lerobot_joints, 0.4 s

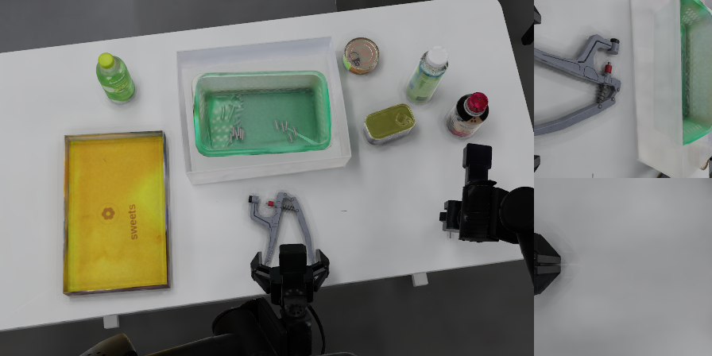R joints -22 -42 24 -71 -92 67 -44, 403 -370 19, 10 -1 -99, -19 -98 -1, 3. L joints -25 16 -85 -86 63 -4 67, 369 -34 36, 76 -2 -65, -3 -100 0, 106. Camera 144 24 1368, 27 -2 -96, -7 -100 0
{"right_j1.pos": -22.4, "right_j2.pos": -42.0, "right_j3.pos": 24.1, "right_j4.pos": -71.2, "right_j5.pos": -91.7, "right_j6.pos": 66.7, "right_j7.pos": -43.9, "right_grip.pos": 3, "left_j1.pos": -25.2, "left_j2.pos": 16.4, "left_j3.pos": -85.2, "left_j4.pos": -85.8, "left_j5.pos": 63.0, "left_j6.pos": -4.3, "left_j7.pos": 67.4, "left_grip.pos": 99}

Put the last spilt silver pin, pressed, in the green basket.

{"right_j1.pos": -19.4, "right_j2.pos": -43.4, "right_j3.pos": 21.9, "right_j4.pos": -80.7, "right_j5.pos": -93.8, "right_j6.pos": 67.0, "right_j7.pos": -42.5, "right_grip.pos": 0, "left_j1.pos": -25.5, "left_j2.pos": 15.9, "left_j3.pos": -85.0, "left_j4.pos": -84.7, "left_j5.pos": 63.2, "left_j6.pos": -4.3, "left_j7.pos": 66.4, "left_grip.pos": 100}
